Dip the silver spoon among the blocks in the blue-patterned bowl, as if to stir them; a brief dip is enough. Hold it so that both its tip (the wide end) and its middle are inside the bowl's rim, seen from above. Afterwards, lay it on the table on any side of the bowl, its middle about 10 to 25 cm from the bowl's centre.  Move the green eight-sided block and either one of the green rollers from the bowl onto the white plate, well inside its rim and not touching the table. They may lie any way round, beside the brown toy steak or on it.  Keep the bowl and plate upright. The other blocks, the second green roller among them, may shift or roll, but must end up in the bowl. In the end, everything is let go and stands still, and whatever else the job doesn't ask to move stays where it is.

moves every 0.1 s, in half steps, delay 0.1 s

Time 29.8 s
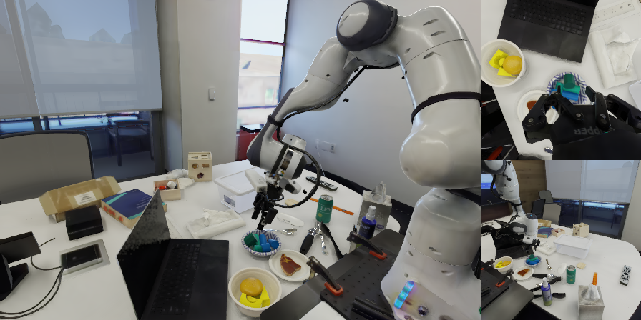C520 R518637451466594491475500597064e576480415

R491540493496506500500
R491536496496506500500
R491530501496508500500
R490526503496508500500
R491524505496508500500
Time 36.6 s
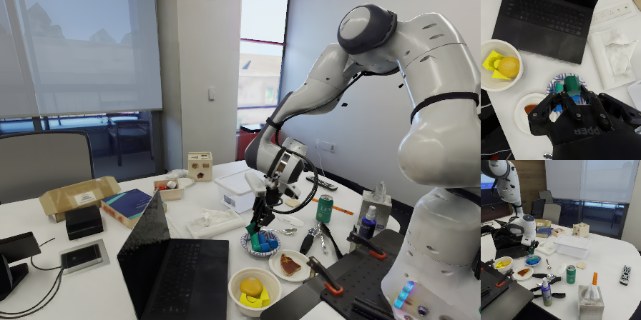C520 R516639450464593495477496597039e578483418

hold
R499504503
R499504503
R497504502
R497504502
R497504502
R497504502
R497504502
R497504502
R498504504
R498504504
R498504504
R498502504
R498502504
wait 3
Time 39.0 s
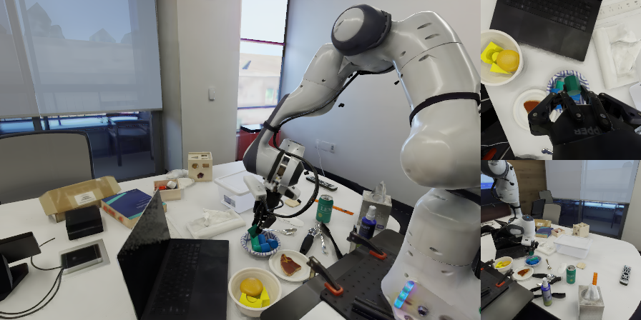C520 R519641449473596497469494595038e569482411

R551458449529482458490
R557456448530480457490
R561460450531480458490
R563468449531480458490
R566478450530480459490
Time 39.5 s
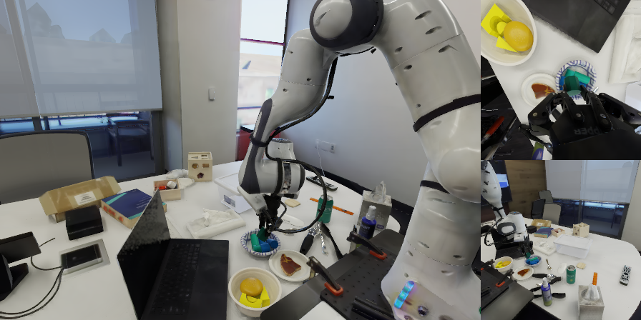C520 R527637441499599511453490588038e548478387

R567488452530480459490
R569500455529480458490
R571512458529480458490
R571520463529480455490
R571528467529480455490
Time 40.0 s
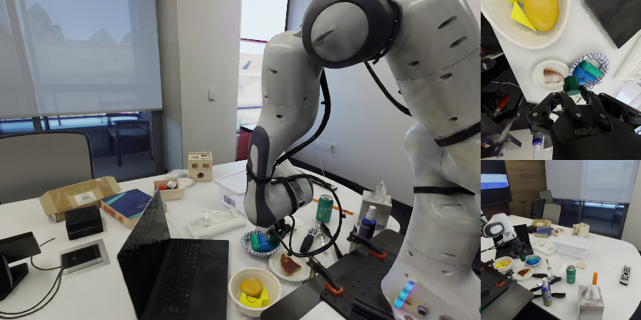C520 R535636431520594529438489578038e534484356

R572534472531478454490
R564544483527482463490
R556548493524486470490
R546544503517492478490
R532544507509498488490
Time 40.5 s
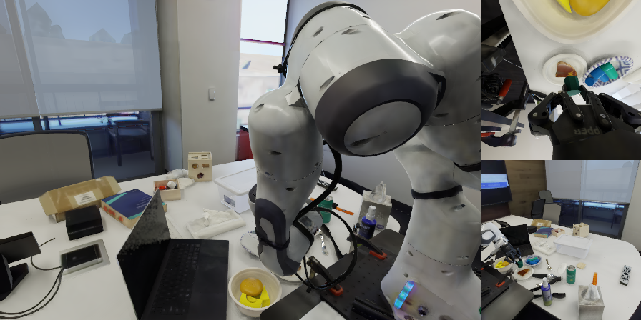C520 R543642425534583545428493569038e528501330

R522544506503502494490
R515540503
R513532499
R514532496496504500490
R515532494496506500490
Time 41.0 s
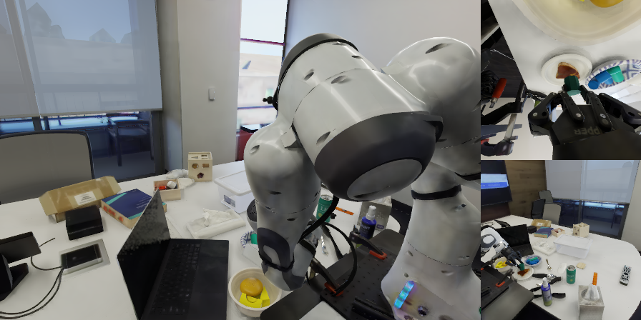C520 R544647427537579549426493567038e526510326

R517530493496504500490
R515530494
R515530494
R515528494
R515522494
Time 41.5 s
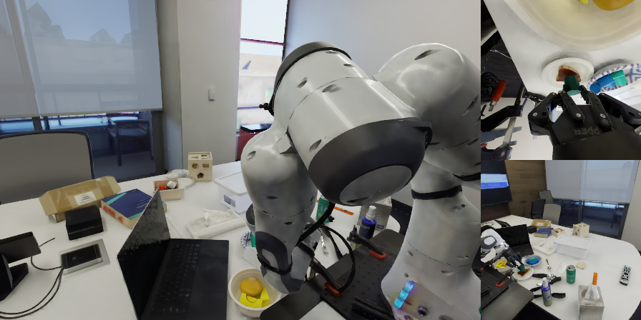C520 R544651427537579548426494567038e525512327

R513518495
R513516495498504504514
R513514495498504504513
R515514494498504504513
R511510496499504503506
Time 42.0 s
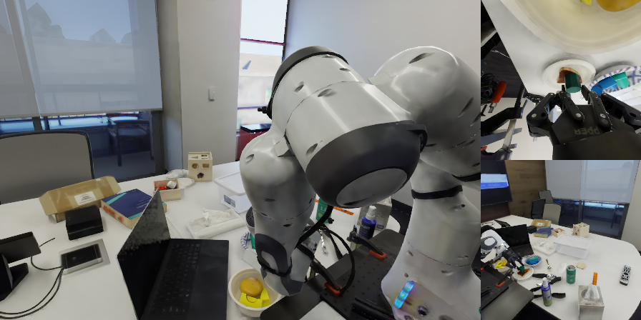C520 R545652426538579548426494567051e524513328

R507506496
hold
hold
hold
hold
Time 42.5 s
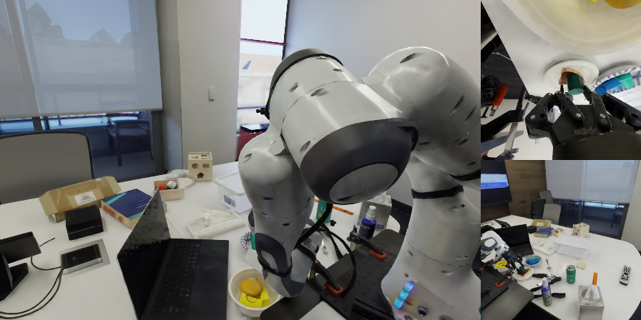C520 R546653426537580547427494569051e524513329

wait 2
R493486492
R487472487
R478452474
R473432462
R466424466491494493500
R461426477485486490500
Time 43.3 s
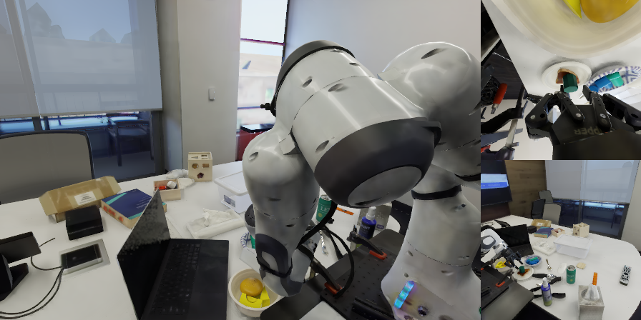C520 R540648424535580549426492567051e526510325

R461446504477474485500
R462464529473466481500
R464478549469462479500
R457488560467458480500
R448494565466456481488
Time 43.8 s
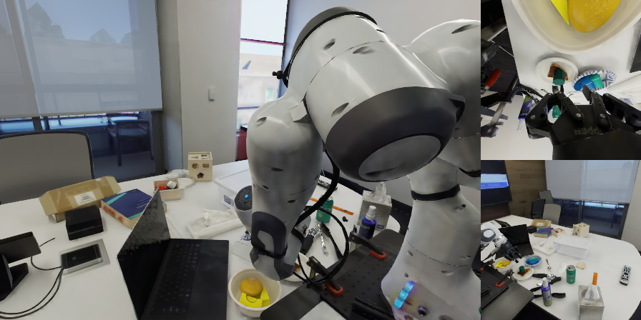C520 R533642427533582547415504553051e528503327

R443494568467454483488
R440494568468454482491
R439494566469452483500
R442496560471454482500
R449500548471460482500
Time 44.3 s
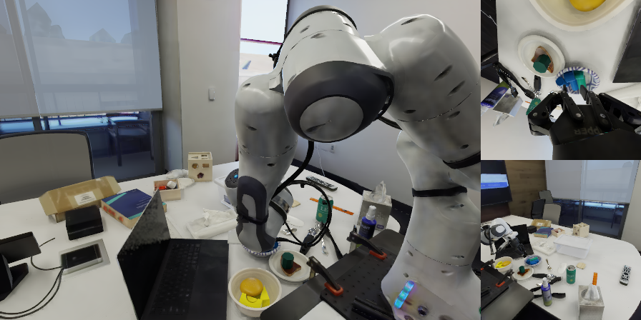C520 R522641440529586542405519526039e525499345

R460502535475466485500
R470506527477472485500
R480510521480476486500
R486512515481480488500
R491510512484484489500
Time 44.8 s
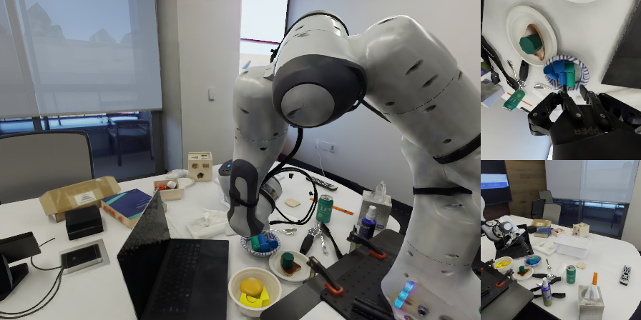C520 R515643449526589538404526505039e525498357

R496508509487488489500
R501510506489490490500
R505514501489492490500
R510518501492494491500
R511518503492496491500
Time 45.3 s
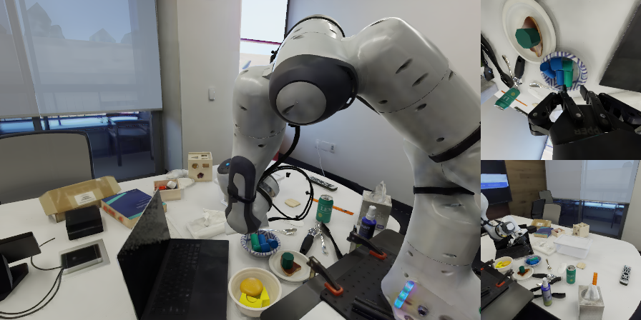C520 R514644450525590537404527501039e525498360

R509514504494496490500
R508510505494494490500
R508508502494494490500
R508508502495494491500
R510508501495496491500
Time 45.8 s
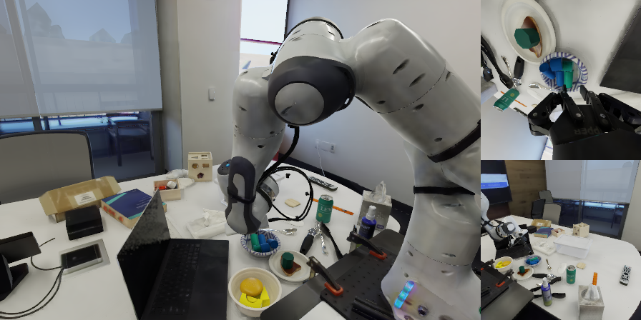C520 R514645450526590536404528500039e524499362

R508506502496496493500
R504504502497498495500
hold
hold
hold
